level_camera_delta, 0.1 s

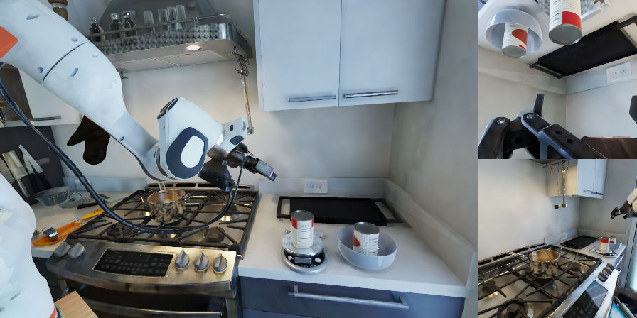R 62 230 670, 64 64 42, -54 0 84, 87. Camera 566, -2 25 97, 100 7 0

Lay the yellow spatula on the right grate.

R490501494499500502501
